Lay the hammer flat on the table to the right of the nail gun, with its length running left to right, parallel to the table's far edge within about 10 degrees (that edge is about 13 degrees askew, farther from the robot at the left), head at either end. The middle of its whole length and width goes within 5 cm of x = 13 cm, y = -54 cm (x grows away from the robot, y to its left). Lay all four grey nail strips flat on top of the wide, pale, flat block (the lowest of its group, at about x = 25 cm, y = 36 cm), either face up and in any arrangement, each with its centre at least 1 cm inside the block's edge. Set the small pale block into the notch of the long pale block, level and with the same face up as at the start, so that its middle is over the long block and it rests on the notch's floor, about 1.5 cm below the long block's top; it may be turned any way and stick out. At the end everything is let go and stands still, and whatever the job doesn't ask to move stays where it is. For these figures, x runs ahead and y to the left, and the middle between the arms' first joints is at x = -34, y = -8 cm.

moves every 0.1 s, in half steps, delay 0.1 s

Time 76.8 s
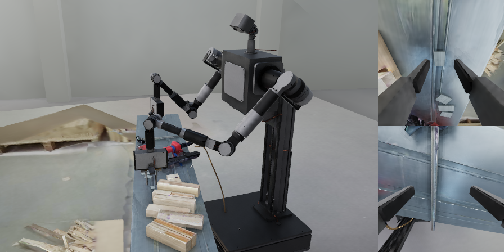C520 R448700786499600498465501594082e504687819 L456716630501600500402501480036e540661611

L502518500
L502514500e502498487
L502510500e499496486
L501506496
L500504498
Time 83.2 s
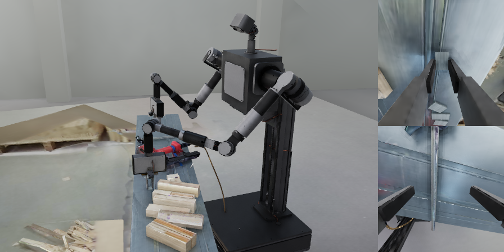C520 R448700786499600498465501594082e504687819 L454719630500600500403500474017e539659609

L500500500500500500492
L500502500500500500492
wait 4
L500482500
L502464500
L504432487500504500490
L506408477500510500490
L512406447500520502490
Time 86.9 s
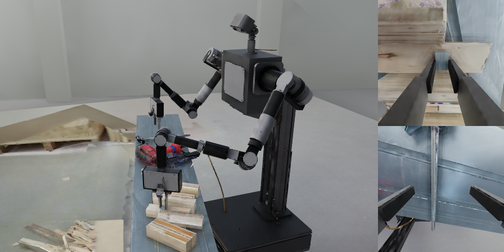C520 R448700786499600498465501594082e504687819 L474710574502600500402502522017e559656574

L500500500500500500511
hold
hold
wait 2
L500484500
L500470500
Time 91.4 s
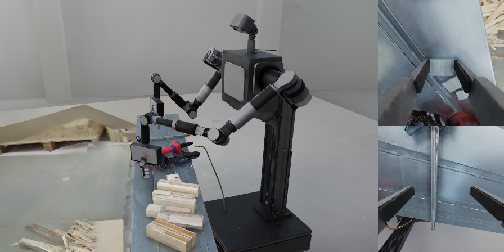C520 R448700786499600498465501594082e504687819 L447719656500600500408500539034e529648620

L500500500500500500492
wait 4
L502480500
L502460498
L508434478
L516414456
L528428422500496500490
L539448395500492500490
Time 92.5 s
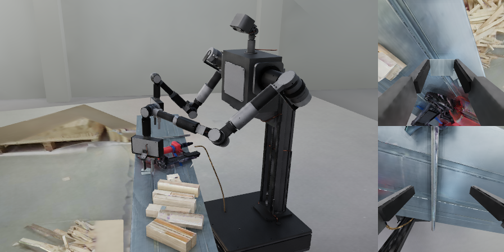C520 R448700786499600498465501594082e504687819 L451703648501600500408501538034e531648611

L547462381500490500490
L547464381500492500490
L549470379500490500490
L549476379500490500490
L551484379500490500490
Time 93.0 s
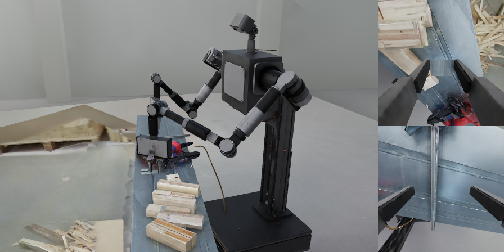C520 R448700786499600498465501594082e504687819 L462695620501600500405501531034e540650592

L550488377500490500490e558518440
L552494374500490500490e559518446
L551500379500492500490
L553504378500494500490
L553508380500494500490
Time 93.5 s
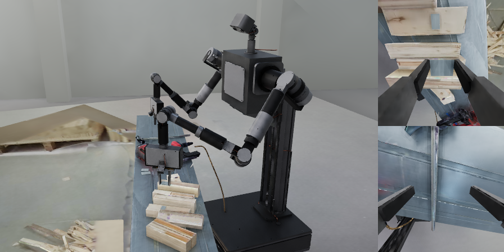C520 R448700786499600498465501594082e504687819 L476693588501600500403501524034e555653576

L541538405
L530566431e546524485
L518576466e531532504
L508574490
L504550499
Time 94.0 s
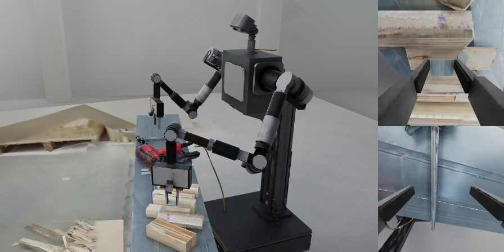C520 R448700786499600498465501594082e504687819 L483707569501600500402501521034e567657569

L502526502
L500510500
hold
hold
hold
L500500502500500500514
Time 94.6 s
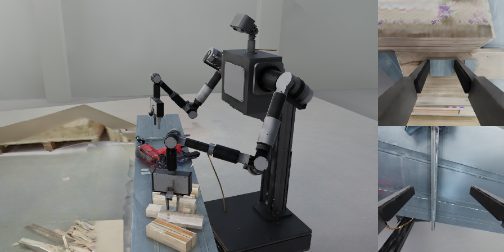C520 R448700786499600498465501594082e504687819 L484710569501600500402501521034e569659569

L500500500500500500511
hold
hold
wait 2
L500486500
L500472500
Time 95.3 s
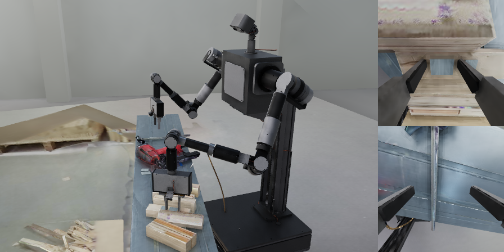C520 R448700786499600498465501594082e504687819 L484710569502600500402502521045e568658569

L497442505
L494418511
L479424541498498502500
L470442567498496500500
L459470597500492500500
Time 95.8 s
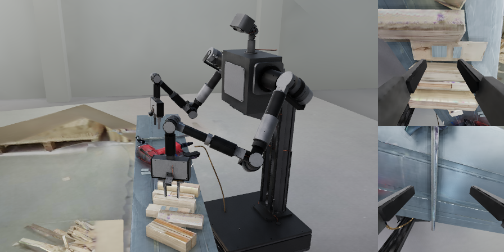C520 R448700786499600498465501594082e504687819 L481694577502600500402502519045e561655573

L450488613500488502500e437516577
L449498621500486502506e437520589
L450500623502484500506
L451502621502484500506
L451504621500482500500
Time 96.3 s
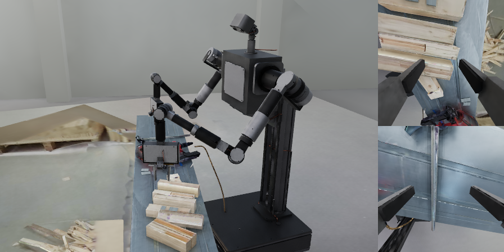C520 R448700786499600498465501594082e504687819 L468693607502600500400502504053e546657592

L451506621500482500505
L451506621500482500500
L451510621500482500505e457488596
L451512621500484500500e460482591
L454512623502486500500
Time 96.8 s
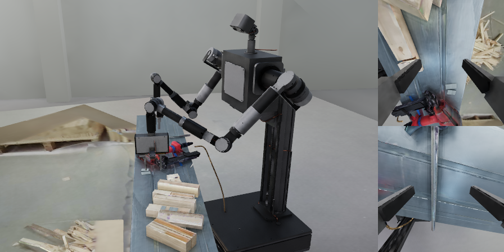C520 R448700786499600498465501594082e504687819 L455696638502600500401502486062e534653614

L453512621500486500500
L456516614500488500500
L459520607500492500500e465446562
L471546575e478464535
L483568540
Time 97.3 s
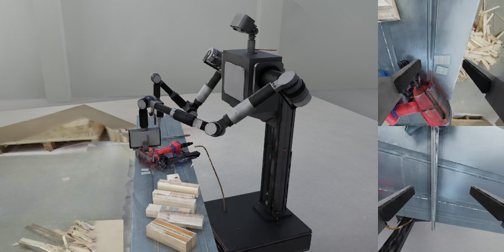C520 R448700786499600498465501594082e504687819 L444702666500600500403501477062e526645632

L497566517
L501552504
L502528500e499498486
L502508500e497496484
L499500494
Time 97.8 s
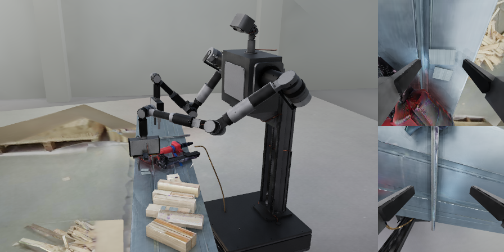C520 R448700786499600498465501594082e504687819 L444714668502600500403502477062e525643634

hold
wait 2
L500508500
L500516500500502502500
L502518500
L504518497e499498482
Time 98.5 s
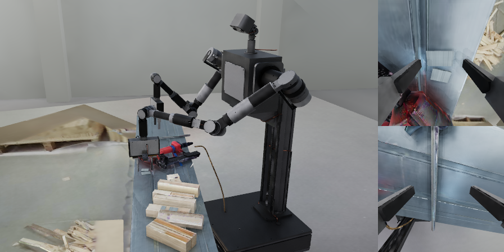C520 R448700786499600498465501594082e504687819 L444715668501600500403501477062e525644633

L502518500e495492485
L499516494
L500512498
L500508500
L500504500500500500473
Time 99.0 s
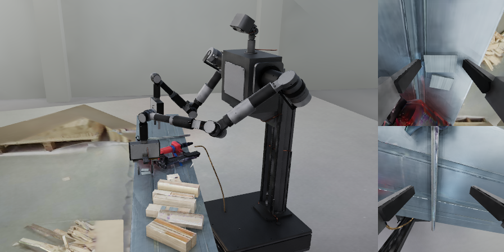C520 R448700786499600498465501594082e504687819 L444719667501600500403501478062e525644632

L500502500500500500473
L500502500500500500489
L500500500500500500490
L500500500500500500490
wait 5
L500480500
L502458498
L504434477500502500490
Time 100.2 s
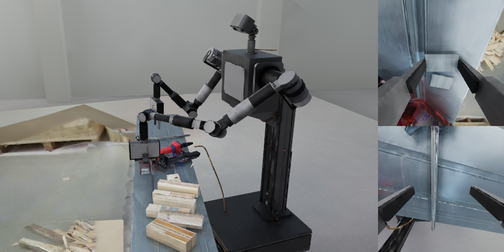C520 R448700786499600498465501594082e504687819 L444717667501600500402501478045e525643630

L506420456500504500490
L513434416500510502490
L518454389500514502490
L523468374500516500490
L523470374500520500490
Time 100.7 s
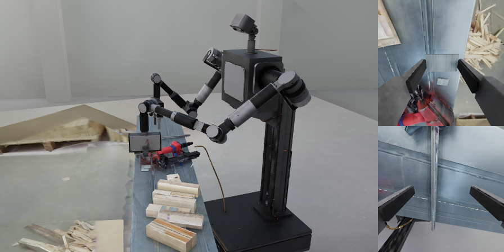C520 R448700786499600498465501594082e504687819 L448701649501600500401501487045e527643614

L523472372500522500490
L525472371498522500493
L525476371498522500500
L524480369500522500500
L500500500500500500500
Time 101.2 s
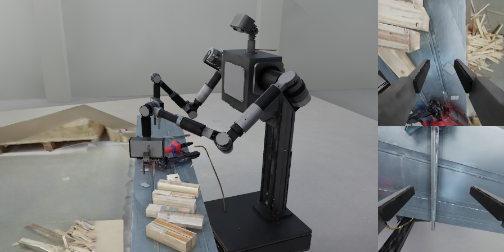C520 R448700786499600498465501594082e504687819 L454695616501600500400501509036e535643592

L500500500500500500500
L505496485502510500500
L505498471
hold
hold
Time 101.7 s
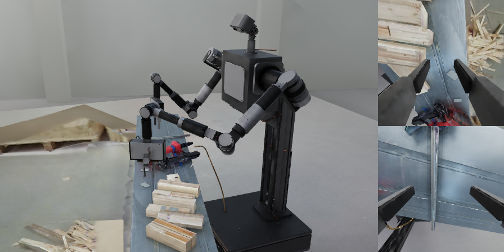C520 R448700786499600498465501594082e504687819 L455695612502600500401502511035e537642588

hold
L493506518
L487512537
L477520563500528500508
L470528581500554500508
L474530578500564500518
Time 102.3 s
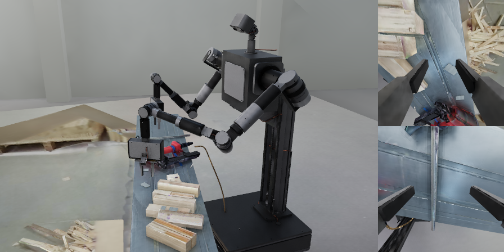C520 R448700786499600498465501594082e504687819 L452698621501600500403501525041e534642594

L478530567500568500516
L484544546500560500508e490512543
L489556530498552500500e497524537
L497558519500528500500
L503548504500506500500
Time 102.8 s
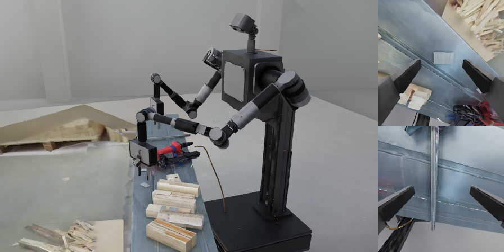C520 R448700786499600498465501594082e504687819 L446709634500600499430501571062e529642604

L502526500
L502508500
hold
hold
L501508504
L501514508500502500500
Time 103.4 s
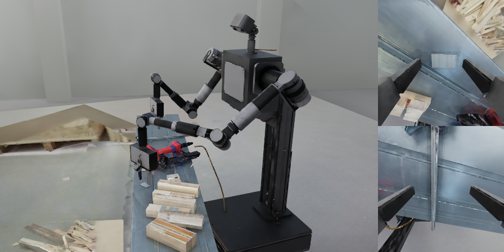C520 R448700786499600498465501594082e504687819 L447714635500600500431501572062e530644605

L501516508
L501518506
L501520504e503514518
L501520504e503514518
L501514506
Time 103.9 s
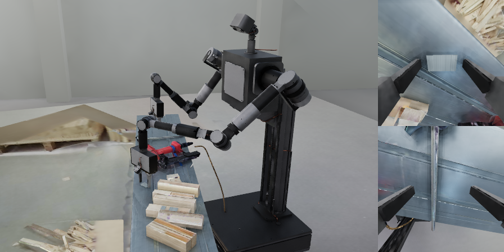C520 R448700786499600498465501594082e504687819 L447719636500600499432501573062e531646607

L502510502
L500504500500502500473
L500502500500502500473
L502502500500500498489
L502500500500500498490
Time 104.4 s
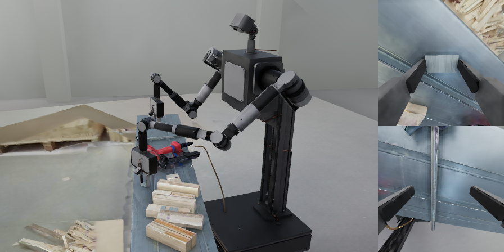C520 R448700786499600498465501594082e504687819 L446719637500600499432501573045e531647608

L500500500500500500490
L500502500500500500490
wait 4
L500480500500500500504
L500460500
L505432481500494500500
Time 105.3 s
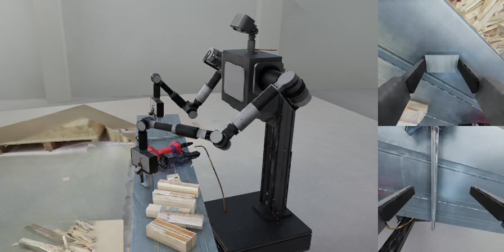C520 R448700786499600498465501594082e504687819 L447718637501600499432501574045e531646607

L507410462500488500500
L513414428500478502500
L520426403500468502500
L527446383500462502500e532508441
L528458379500458502500e535512447
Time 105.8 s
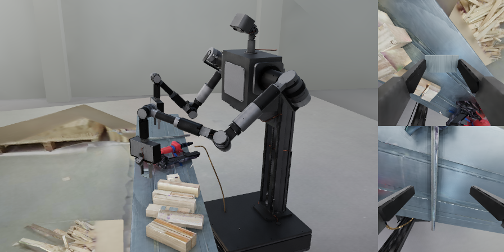C520 R448700786499600498465501594082e504687819 L451696617500600499417501556045e534643594

L530476378502458500500
L529488374500460500500
L530498376500464500500
L531506380500470500500
L525536406500482500500
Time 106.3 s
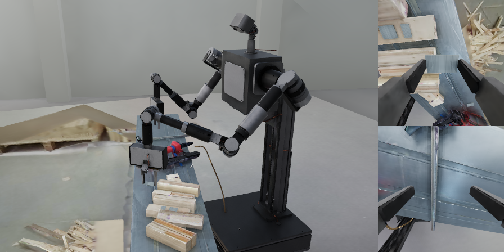C520 R448700786499600498465501594082e504687819 L459693586501600500403501525045e543646582

L520564431500494500500e530526486
L512574465e521532504
L504574491
L502550500
L504528499
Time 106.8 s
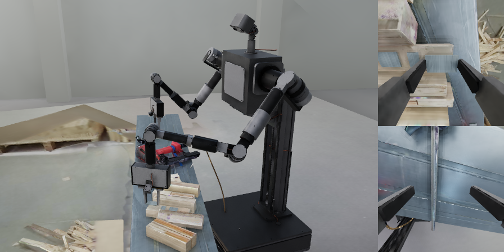C520 R448700786499600498465501594082e504687819 L462708576501600500402500522046e549650579

L502510500
hold
hold
hold
L500500500500500500514
L500500500500500500510
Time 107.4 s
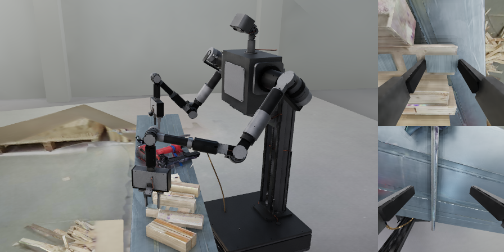C520 R448700786499600498465501594082e504687819 L462711576501600500402501522050e549651579

hold
hold
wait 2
L500486502
L500472500
L497444505
